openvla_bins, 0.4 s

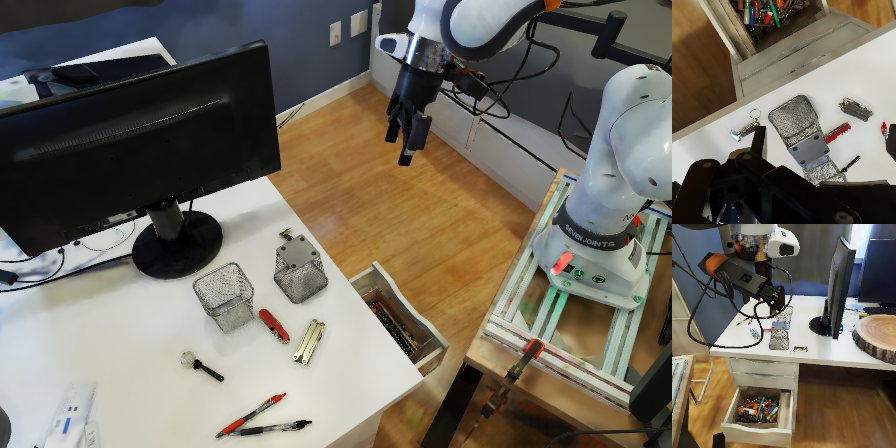R 113 -132 870, -21 80 56, 17 60 -79, 88. Camera 877, 0 -63 -77

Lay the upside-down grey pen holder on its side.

98 150 130 130 107 126 254
